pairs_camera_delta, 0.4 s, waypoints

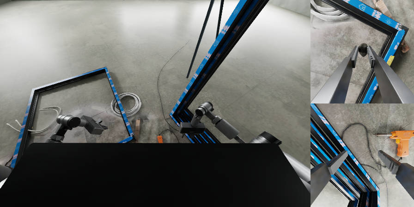R 251 264 779, -1 70 72, -100 -3 2, 67. L -400 192 793, 26 35 90, 79 47 -41, 20. Base. Camera 946, 0 -57 -82

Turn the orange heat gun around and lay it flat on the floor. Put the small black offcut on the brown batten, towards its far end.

R: grip=+1 | L: position x=+126 y=-6 z=+80 rotation rx=-4.6 ry=-5.8 rz=-9.2 grip=-11 | base forward=+0 left=+0 turn_left=+0.0
